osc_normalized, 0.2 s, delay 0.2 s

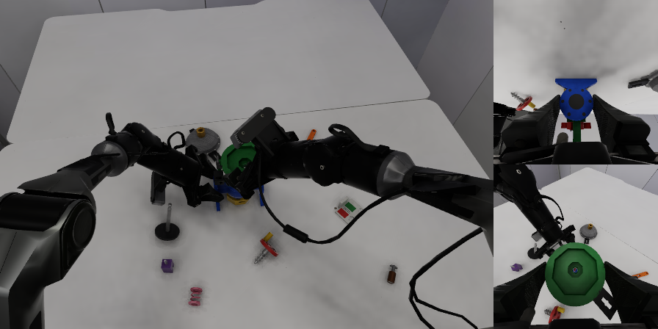R 407 3 173, 54 49 -68, 69 -72 4, 92. L 444 68 44, 2 -64 -77, 100 3 0, 52. Camera 14 44 688, 60 -6 -80, -10 -99 0

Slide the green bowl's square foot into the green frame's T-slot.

[-0.003, 0.027, -0.024, 0.009, 0.026, 0.015, -0.02, 0.000, 0.000, 0.000, 0.000, 0.000, 0.000, 0.78]
